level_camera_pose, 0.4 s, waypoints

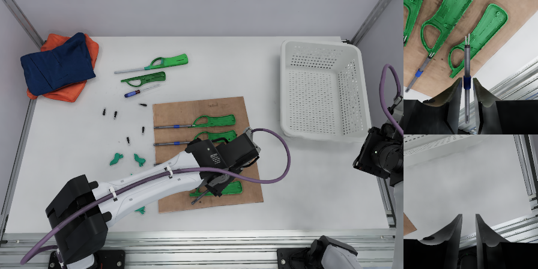R 407 685 220, 19 87 45, 92 -1 -39, 20. L 40 779 184, 20 97 17, 67 -1 -74, 10. Camera 870, 1 92 39, 100 -1 0
R602671305519587545592499461020 L510695296520597517567499426010

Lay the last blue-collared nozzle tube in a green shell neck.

R602671305519587546592500462018 L490698293542591506522496402000
